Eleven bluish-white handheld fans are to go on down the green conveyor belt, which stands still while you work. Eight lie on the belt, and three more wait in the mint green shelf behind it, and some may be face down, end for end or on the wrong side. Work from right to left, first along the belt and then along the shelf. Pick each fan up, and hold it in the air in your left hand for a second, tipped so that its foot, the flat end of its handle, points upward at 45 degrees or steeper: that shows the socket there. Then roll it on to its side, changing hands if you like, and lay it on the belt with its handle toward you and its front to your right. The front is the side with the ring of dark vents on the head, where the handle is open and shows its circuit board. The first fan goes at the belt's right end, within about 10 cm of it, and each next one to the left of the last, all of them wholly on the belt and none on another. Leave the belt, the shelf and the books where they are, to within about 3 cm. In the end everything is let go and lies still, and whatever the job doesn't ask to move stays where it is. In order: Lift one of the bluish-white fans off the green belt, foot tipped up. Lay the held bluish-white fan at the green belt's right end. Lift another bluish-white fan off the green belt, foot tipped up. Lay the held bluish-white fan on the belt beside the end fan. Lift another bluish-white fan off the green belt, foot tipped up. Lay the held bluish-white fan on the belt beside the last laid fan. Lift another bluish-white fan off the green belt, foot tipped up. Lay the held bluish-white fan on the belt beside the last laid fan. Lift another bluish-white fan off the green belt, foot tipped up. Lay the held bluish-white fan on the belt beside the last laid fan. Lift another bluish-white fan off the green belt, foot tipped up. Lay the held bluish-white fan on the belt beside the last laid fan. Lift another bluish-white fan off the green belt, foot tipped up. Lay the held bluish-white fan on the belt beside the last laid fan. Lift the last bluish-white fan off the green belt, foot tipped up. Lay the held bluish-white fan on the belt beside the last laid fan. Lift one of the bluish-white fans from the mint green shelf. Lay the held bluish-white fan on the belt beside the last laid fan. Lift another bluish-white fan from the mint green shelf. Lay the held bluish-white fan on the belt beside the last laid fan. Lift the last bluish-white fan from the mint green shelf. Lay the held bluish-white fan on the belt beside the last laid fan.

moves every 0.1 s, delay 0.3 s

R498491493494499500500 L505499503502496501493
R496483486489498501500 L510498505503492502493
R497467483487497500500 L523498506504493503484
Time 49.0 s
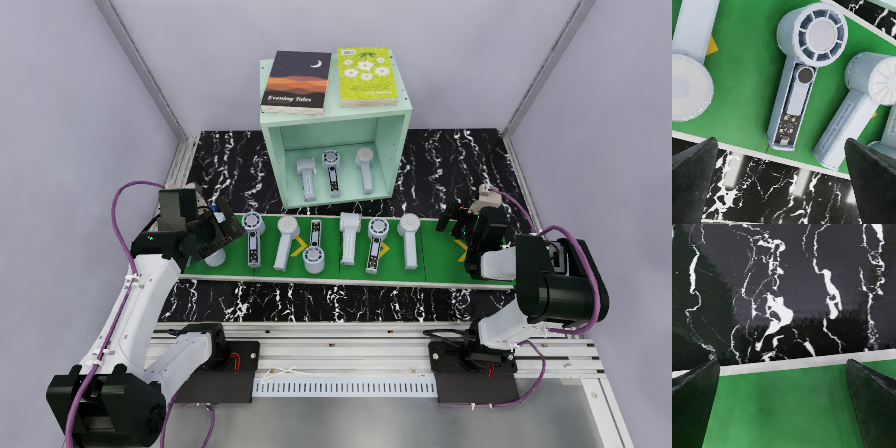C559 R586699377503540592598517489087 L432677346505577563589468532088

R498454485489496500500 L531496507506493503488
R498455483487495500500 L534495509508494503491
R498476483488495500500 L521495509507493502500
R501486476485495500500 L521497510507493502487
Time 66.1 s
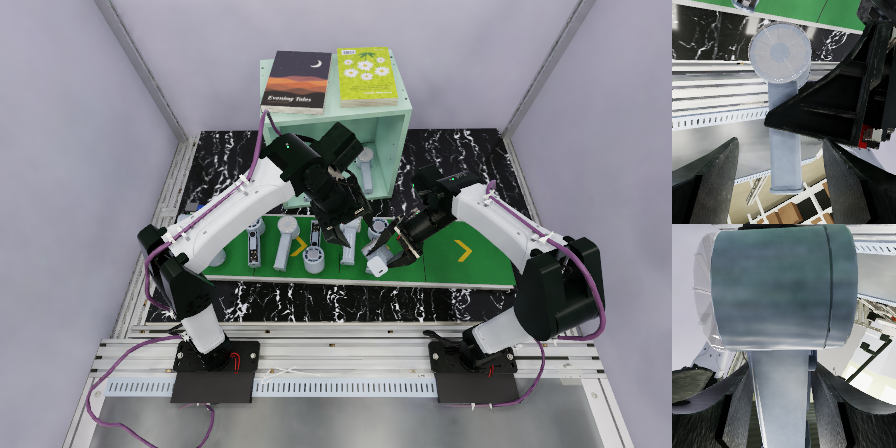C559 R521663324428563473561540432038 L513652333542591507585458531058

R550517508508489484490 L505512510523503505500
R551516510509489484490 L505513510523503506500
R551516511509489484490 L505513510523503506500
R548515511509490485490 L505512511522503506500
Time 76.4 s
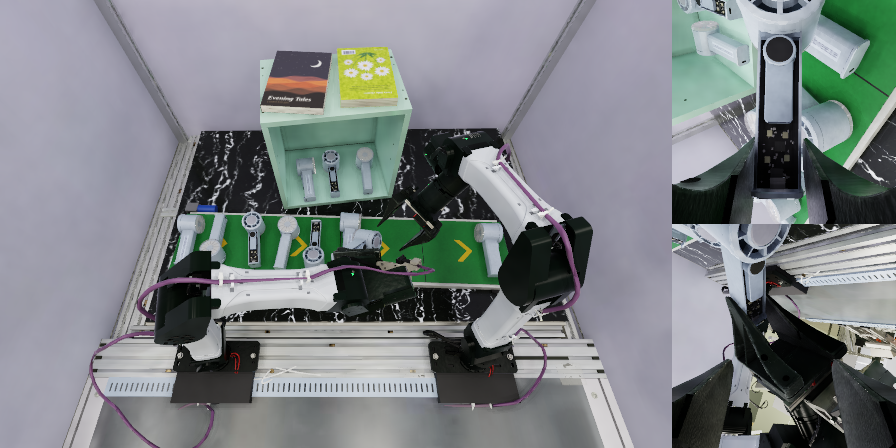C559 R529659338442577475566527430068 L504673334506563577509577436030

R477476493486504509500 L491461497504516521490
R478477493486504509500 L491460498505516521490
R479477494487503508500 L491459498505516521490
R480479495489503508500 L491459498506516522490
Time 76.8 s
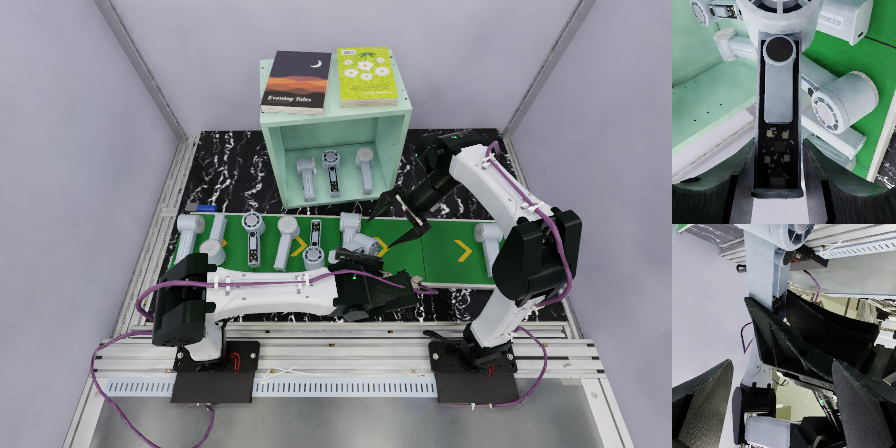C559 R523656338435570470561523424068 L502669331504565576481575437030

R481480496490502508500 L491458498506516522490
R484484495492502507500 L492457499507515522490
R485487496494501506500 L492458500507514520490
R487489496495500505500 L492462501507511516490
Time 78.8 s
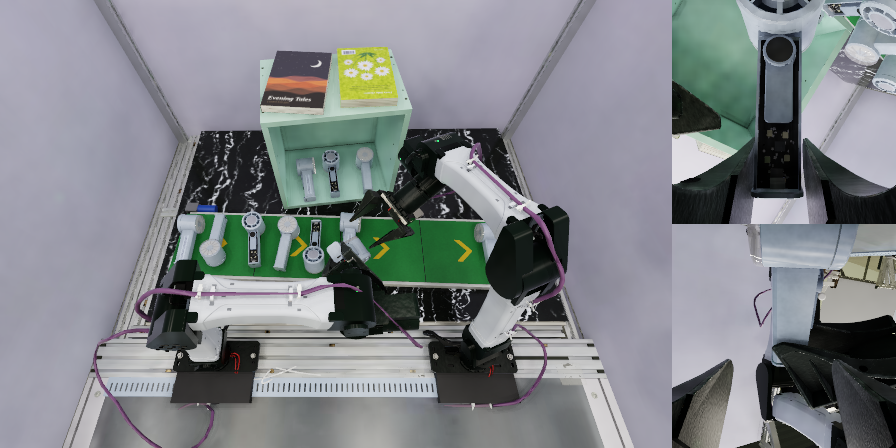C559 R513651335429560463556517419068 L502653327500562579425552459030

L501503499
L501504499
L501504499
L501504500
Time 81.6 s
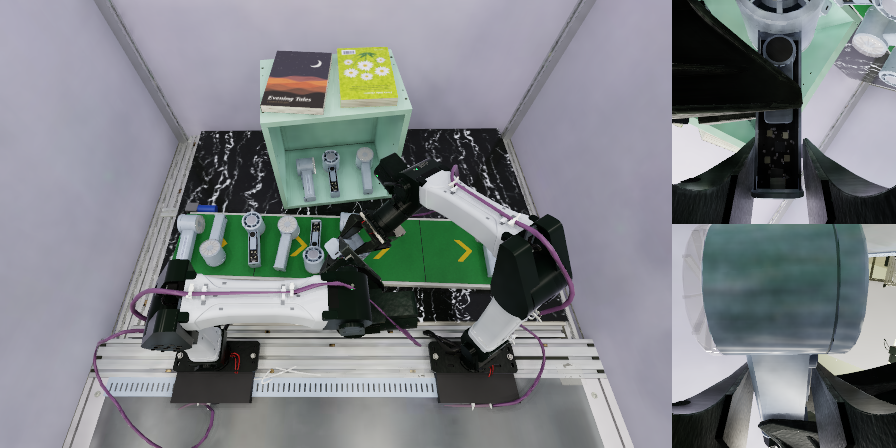C559 R502658328429560463555513417038 L501650327501560580426554460030

hold
hold
hold
hold
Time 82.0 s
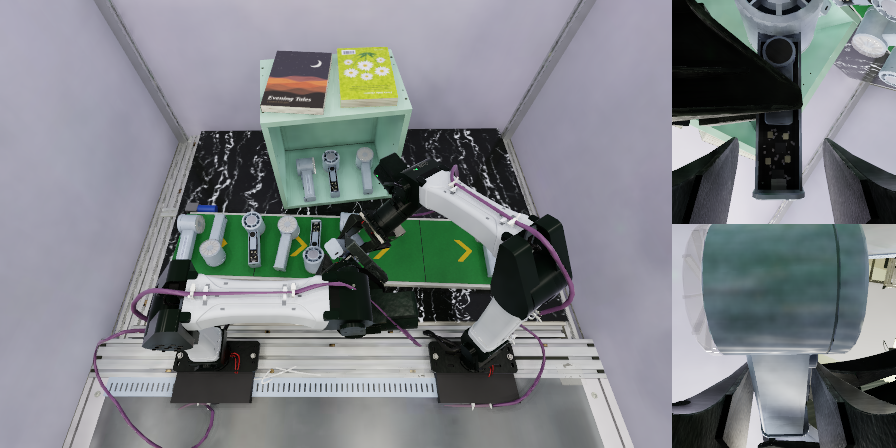C559 R502659328429560463555514418038 L501650327500560580425553460058

L502502490499498499500
L504504480499496499500
L515508474498493493500
L525509471497491486500
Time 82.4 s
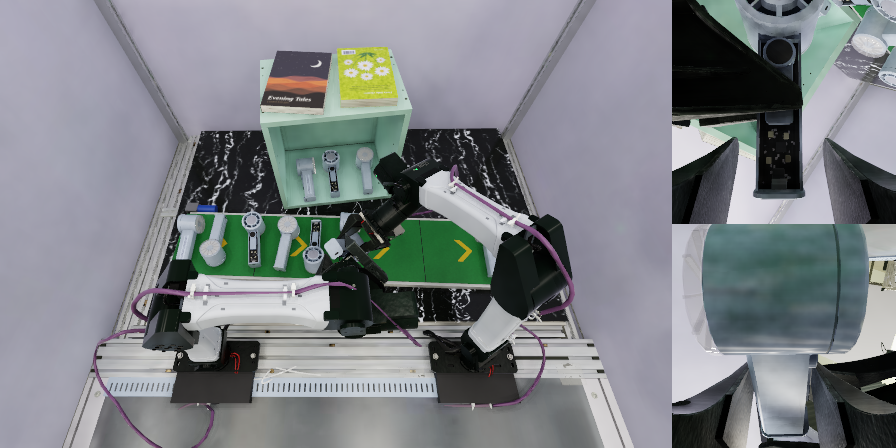C559 R502659328429560464555515418038 L501651327500560580425553460058

R512503498503496497490 L520506490496487478500
R525507496506491493490 L510503509496484475500
R538510499509487490490 L501501520496482475500
R547511505511486488490 L499500525497481474500
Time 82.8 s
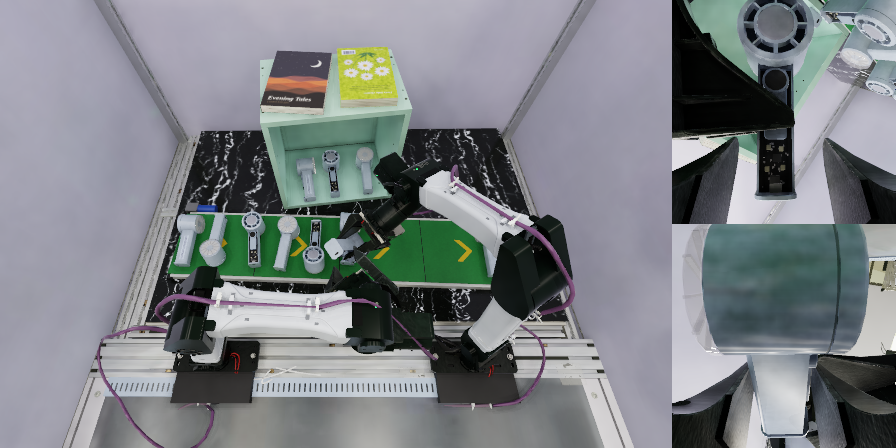C559 R502659328429561464556516418038 L507654321499561579429555456058

R543510510510487489490 L500498520497485476500
R545516511509486488490 L502498517497486476500
R550519510507486486490 L492499518496484480500
R548517512506488487490 L490498518496484482500
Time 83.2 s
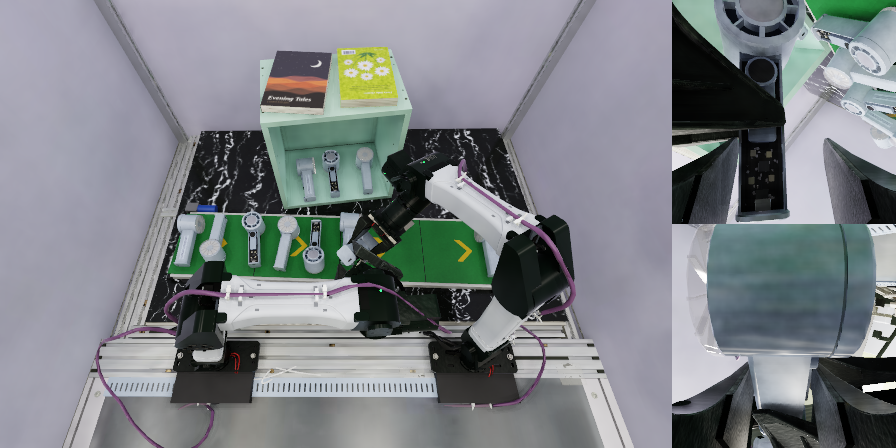C559 R510660328437569465565523427037 L508657326499564577446565446059

R549517514508488487490 L491499517496484480500
R548517514509487487490 L495499515496484479500
R542516512507488488490 L498497513497486479500
R544517515509488487490 L500498515498485477500
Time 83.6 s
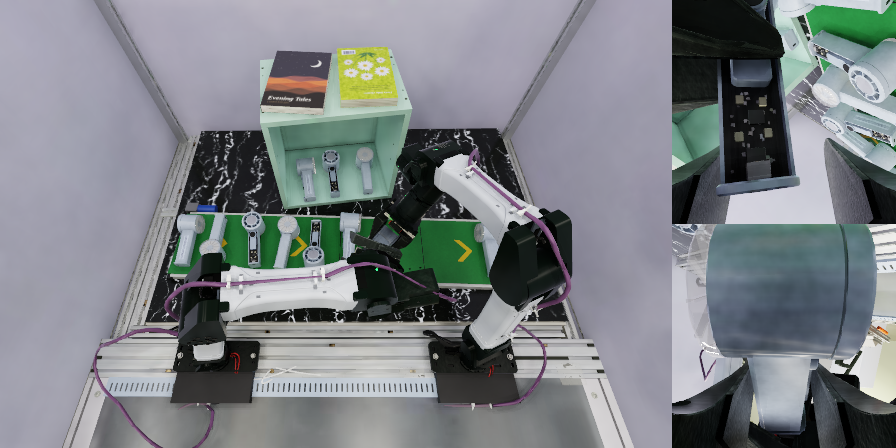C559 R522664332447578467575524438037 L507659332497566575464570438059

R545518518511488487490 L502498516498484476500
R540516517510490488490 L504497513499486477500
R543516519511489488490 L504497514499484477500
R545515520513488487490 L506498514499484476500
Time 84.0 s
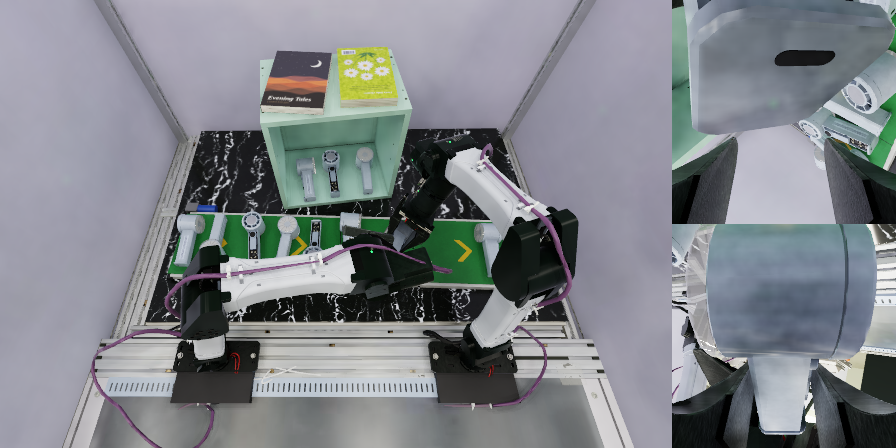C559 R533667336457586472583525450037 L504661337495569572481570432059

R540513519512489488490 L508498513499485478500
R544514519513489487490 L509499515499484476500
R547514519514488487490 L510501515499483475500
R542512515512490488490 L511502513499485478500
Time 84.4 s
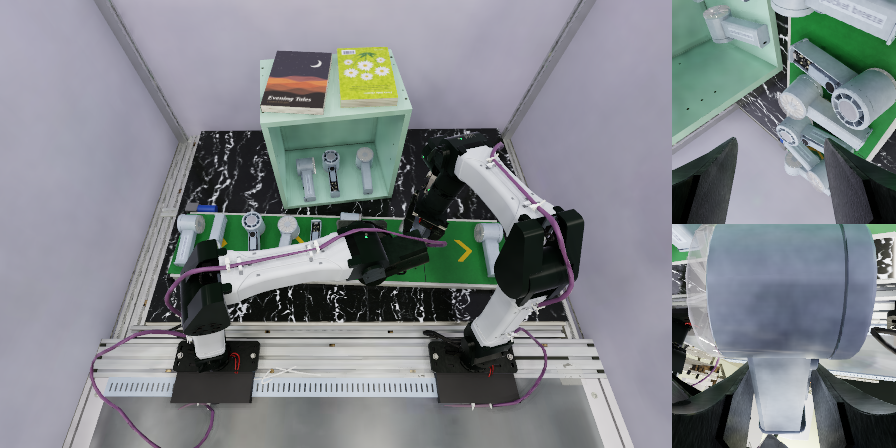C559 R544671339468592478590522461037 L503663341494571570500570429059

R546513514513490487490 L512505515499484477500
R548513513514489486490 L513506516499482476500
R538511511511492489490 L514504512499486479500
R540510512512492488490 L514504514499484478500
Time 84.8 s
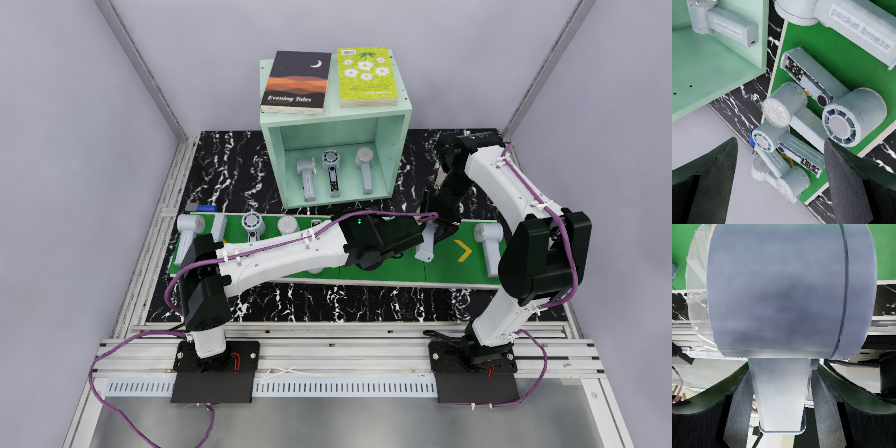C559 R554675344478597488595518473037 L502664345495573568521567429059

R540511514513491488490 L515505514499482476500
R543512513513491487490 L516507516499479473500
R545511514514491487490 L515509518499477472500
R542510515514492487490 L517510518500477471500
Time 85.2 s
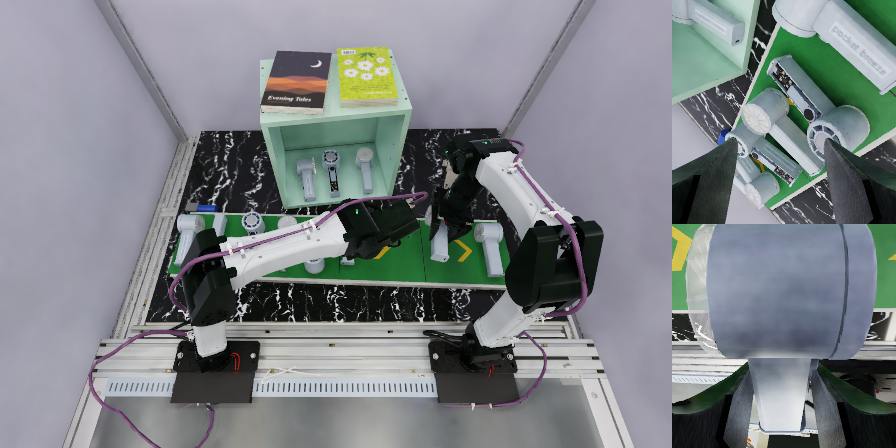C559 R563678346486599497598513483037 L502668348495576565539562432059

R538510515513493488490 L519510516500477471500
R533513514511495490490 L519512515500477471500
R528515513509497492490 L518514514499477472500
R523518511506498494490 L516517513498477473500
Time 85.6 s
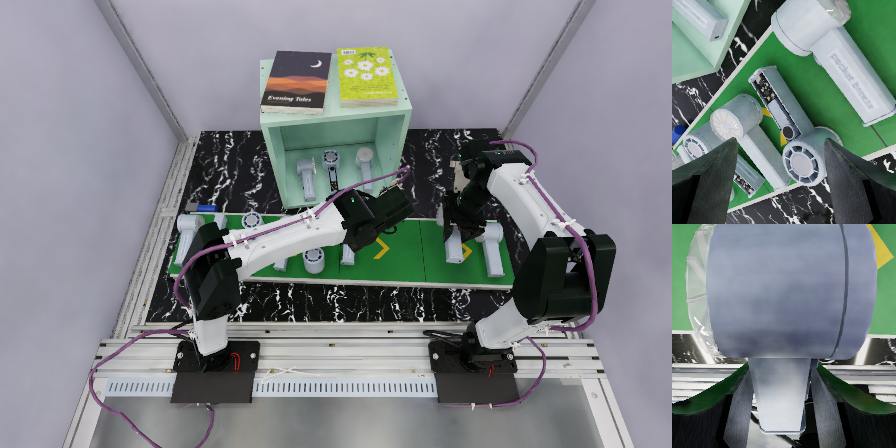C559 R573681347494600508600507493037 L502672353496578563563551441059

R520519510505499495490 L515519512498477474500
R517518509504501496490 L515519511498478476500
R515517508503502497490 L515518510499479477500
R514516508503502497490 L515515509500481479500
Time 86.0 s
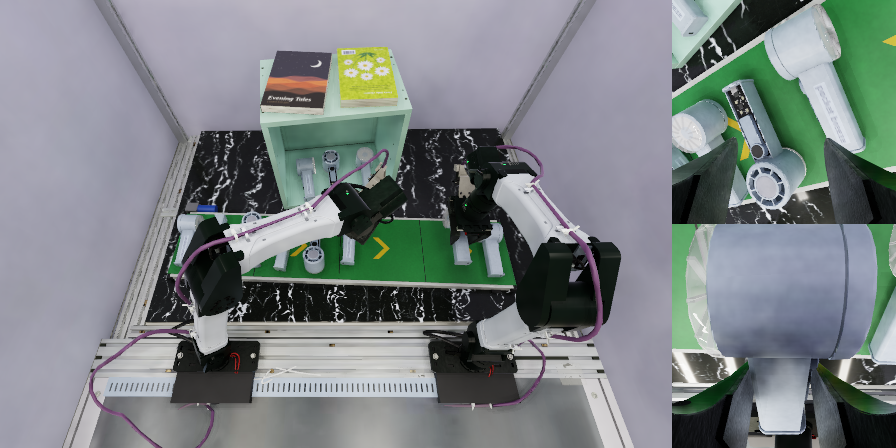C559 R578685348497599514600503498037 L504676356500579561583535456059

R513515508503502497490 L513514509500482480500
R513516507502502497490 L513512509500484482500
R513515506501503497490 L513511508500485483500
R512511506501503497490 L511508507501489487500
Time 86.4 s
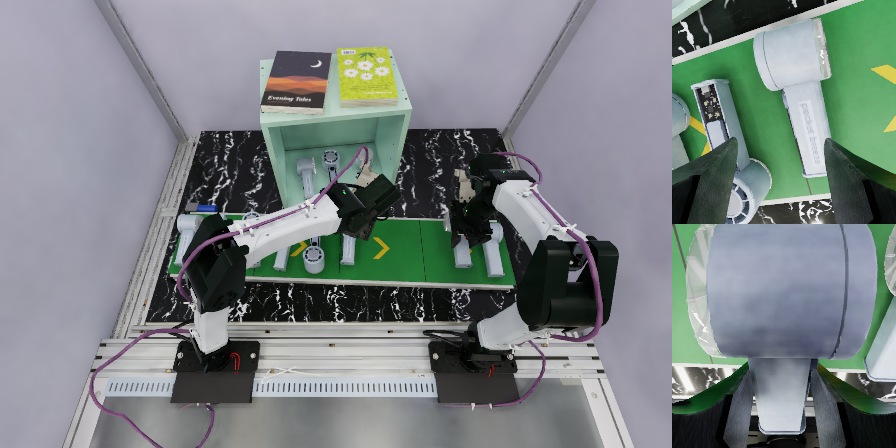C559 R580690348497599515600503499037 L506681358501581559594520471059

R511511506501503497490 L510507506501490488500
R511512505500502497490 L510507506501491488500
R511512504500502497490 L509506506501492489500
R511512502498503497490 L506506505500493492500
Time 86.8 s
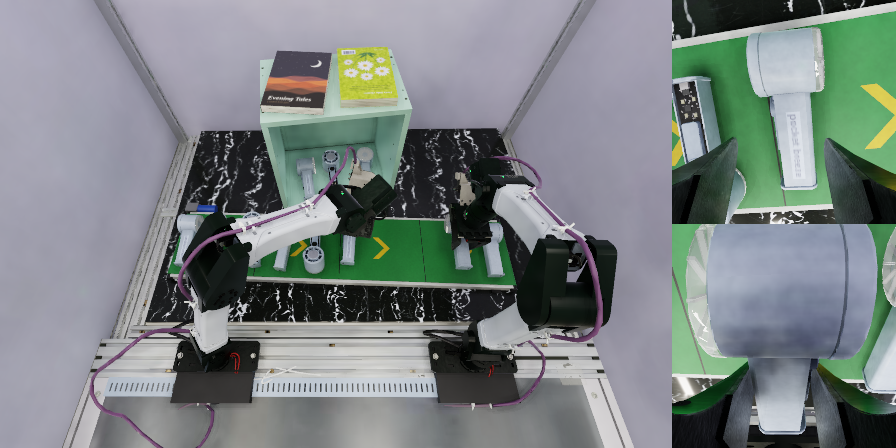C559 R581693349498599516600503498037 L507685359502581559598510483059

R511512500497503497490 L504505505500495494500
R510512498497503497490 L503505504500496495500
R510512498497503497490 L503504504501496496500
R510511499497503497490 L503503503501497496500
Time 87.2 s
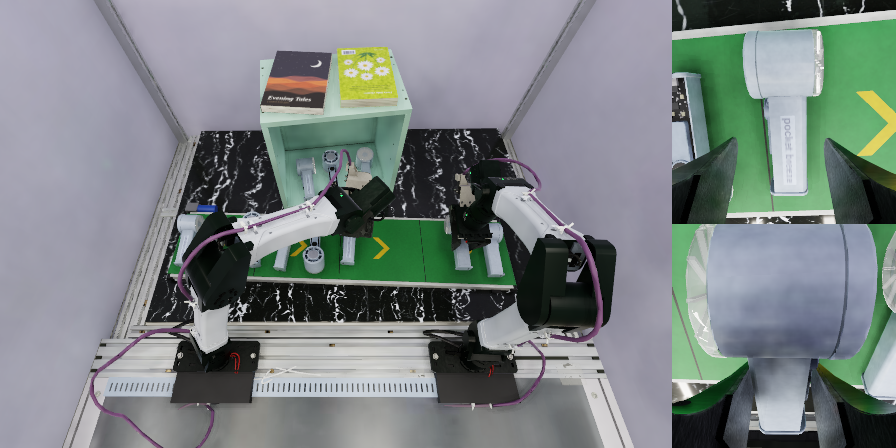C559 R582694349498599517600502499037 L507687359503581558599505488059

R510508502498503497490 L504501504501497496500
R510508503498503497490 L504501504501498496500
R510508503498503497490 L505500504501498496500
R510508503498503497490 L504500504501498496500
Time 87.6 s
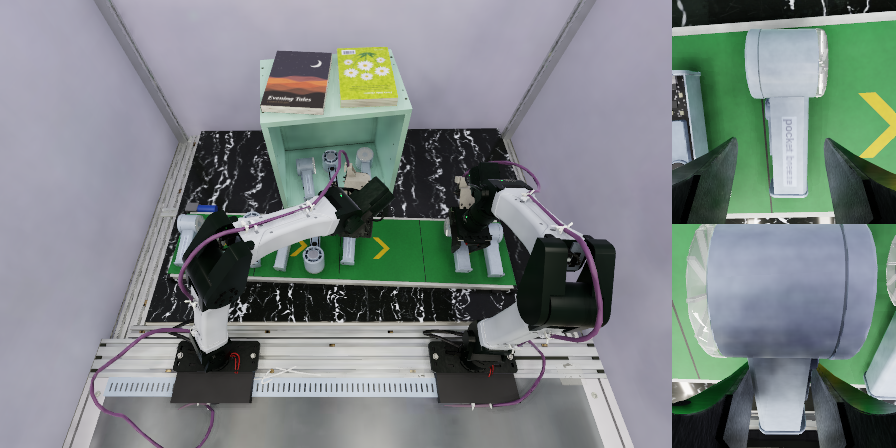C559 R582695348498599516600502498037 L507688359502582558599504490059

R508507503498502497490 L504500504501498496500
R506504502 L503501503501499497500
R503501502 L502500501
R501498502
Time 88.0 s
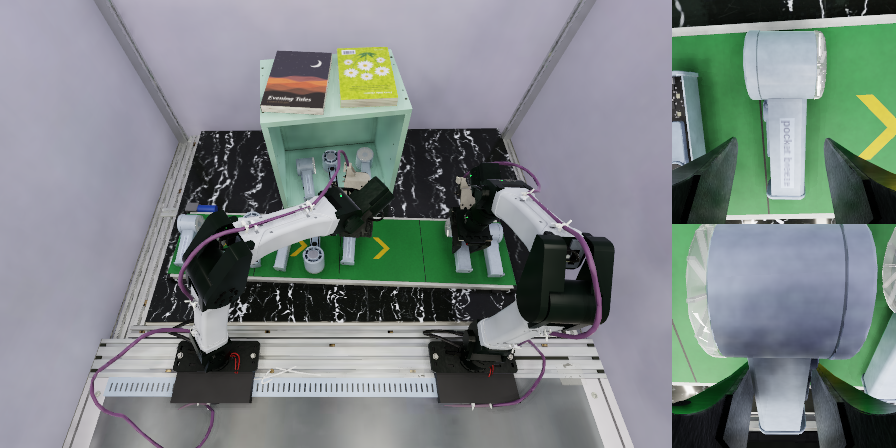C559 R583697348499599515600502497037 L507688360503581558600503491059

R501498502
R500498501
R500498502
R499498502
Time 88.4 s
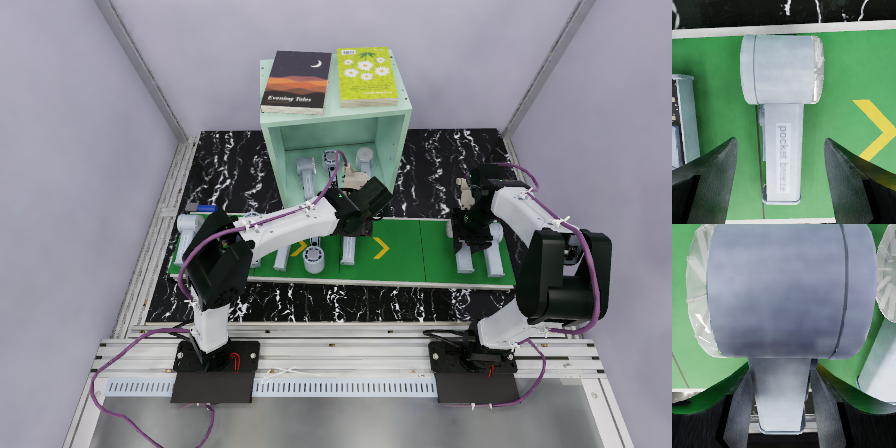C559 R584698348501599514600500496037 L508688360504581559600501492059

R499498502
R500498501
R500498501
R499498501
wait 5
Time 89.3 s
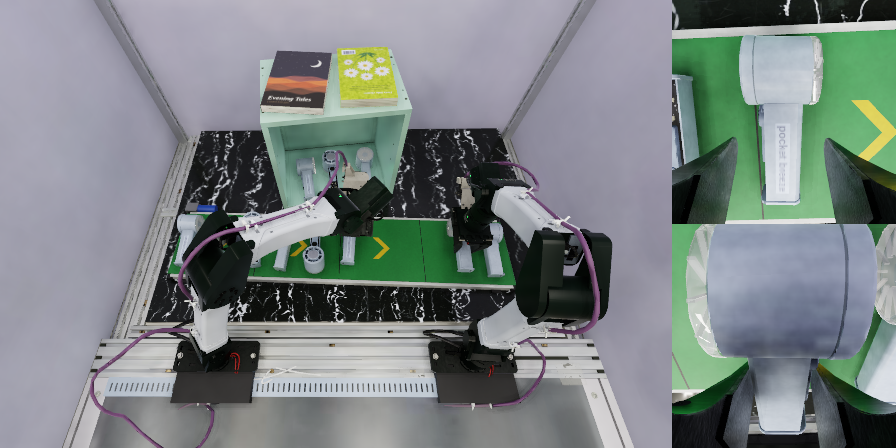C559 R584697349501599514600500496037 L508688360504581559600501492059

R503504499 L503505503501500499500
R505507499 L506510506503500497500
R507511499499499500490 L506520506503500497500
R508515499 L506528505502500498500
R506516498 L505528505
R504517497 L505528505
R502517495 L503525504
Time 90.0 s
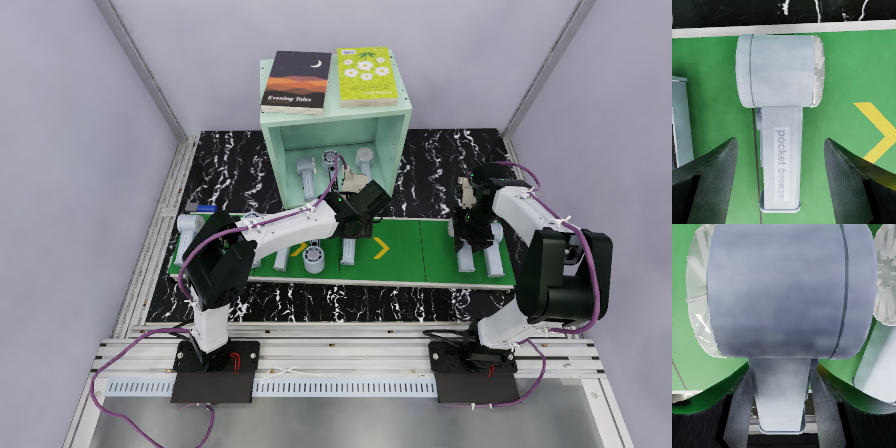C559 R585698349501599514600499496037 L508692360505580559600500492059

R501518494 L502522503500500500500
R501515494 L503518502
R501512494 L502516502500500501500
R501510495498499501522 L500515501499500502460
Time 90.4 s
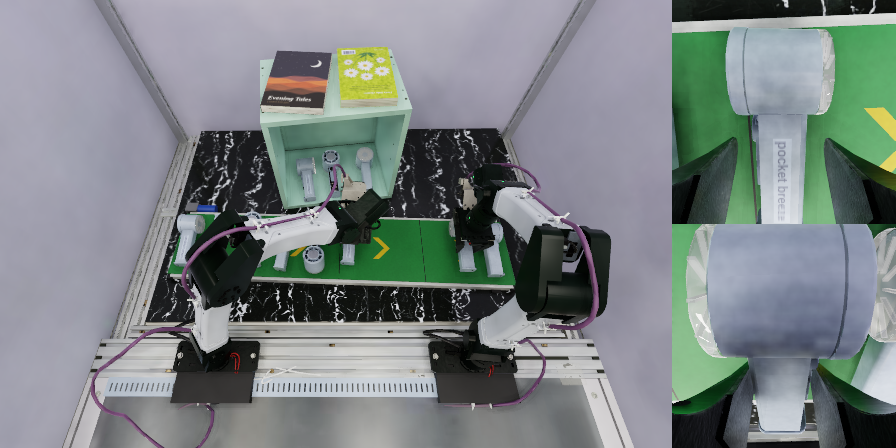C559 R587700350501599515600499497037 L508698360505580560600499492059

R501509494498499501522 L498513500499500503460
R500509494498499501521 L499511500499500502460
R500509494 L498510500499500503463
R500509494 L498510500499500503463
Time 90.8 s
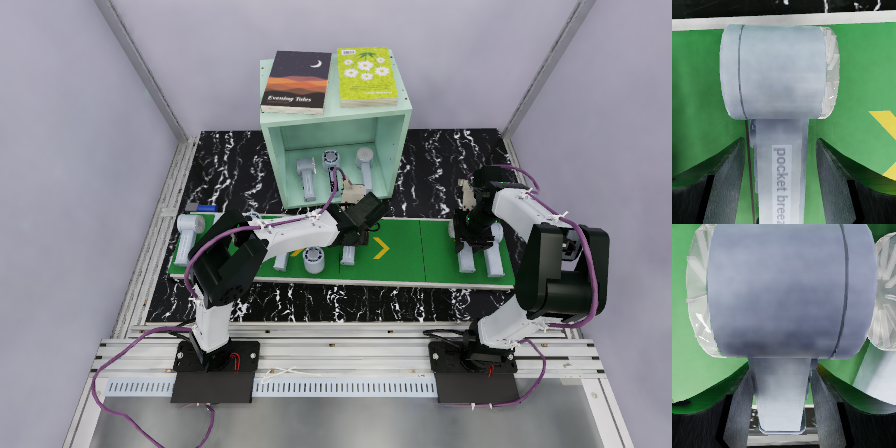C559 R587701350501599515600499497047 L508700360506580560600499492043

R500508493 L498510500499500502463
R498494489495501501500 L493501495497500505490
R496481484493502502500 L488491491495500507490
R488460484493505504500 L490469490494499505490
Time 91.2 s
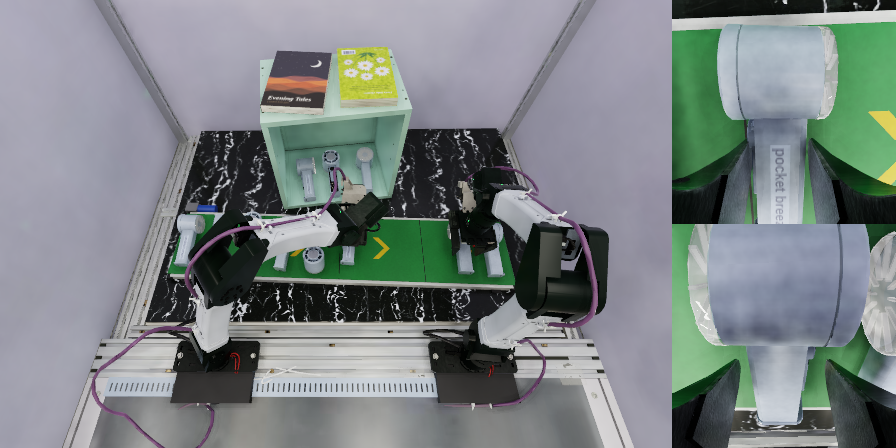C559 R587703349501599514600499497058 L508700360506580560600499492038

R482440489495507506500 L492447490493499502490
R470440497498510507505 L494439494495497495490
R459449496499512509505 L496436500498494487490
R449463491497512510500 L493438502499492483490
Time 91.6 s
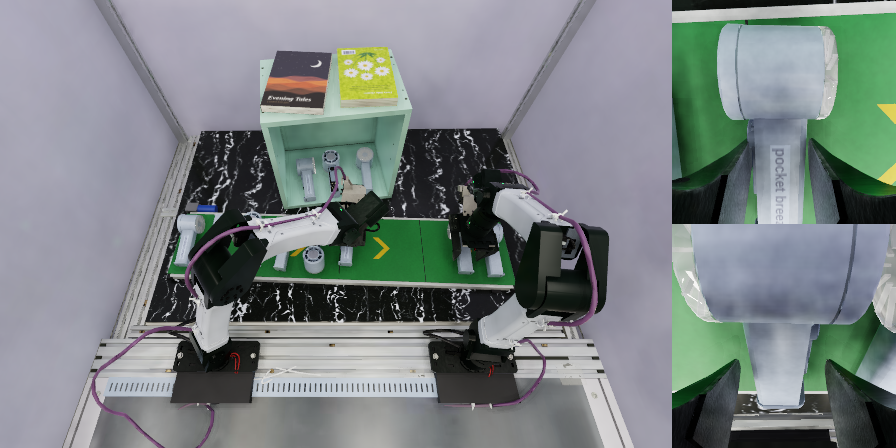C559 R587700345500600507600500496058 L506699359502583556600503492038

R459475489496510509500 L495447503500493485490
R460475493497511509500 L499455505501493483490
R459474497498512509500 L501461506502494481490
R451473499498512510500 L499464507502493478490
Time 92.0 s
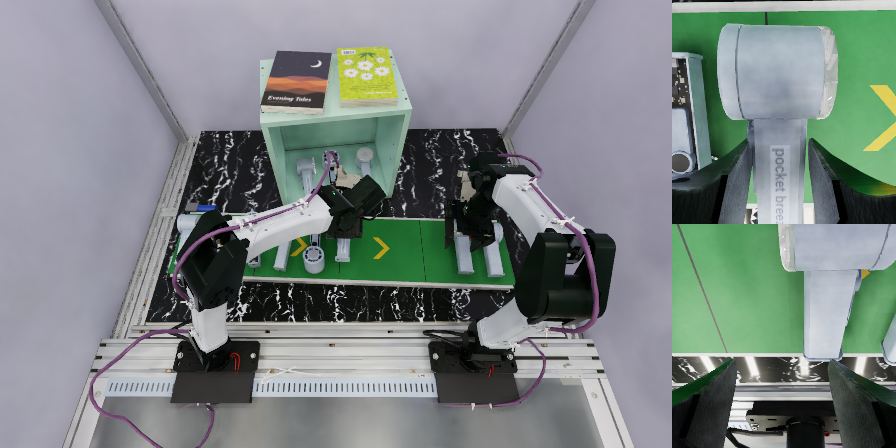C559 R577689346494600507599507489063 L503688358504586552600498496038

R459476499499509508500 L499467507503494481490
R459478499497510509505 L497469506503493481490
R458478500496511510505 L498470505502493480490
R451476501496511511500 L494472503500492479490
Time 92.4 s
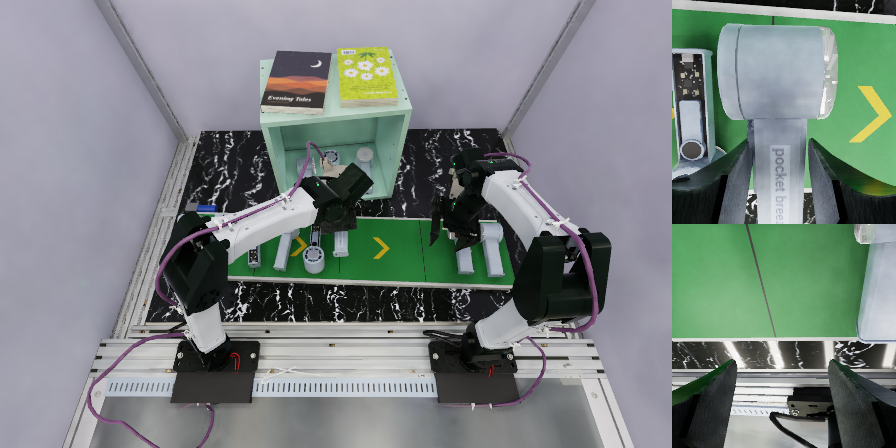C559 R566685346487599505597514481063 L501683359510586550599487503038

R459481501496509509500 L496472504501493481490
R459481501496509510500 L497470506502493481490
R458481502495510510500 L498470504502493480490
R452478505496510512500 L494471503501492479490
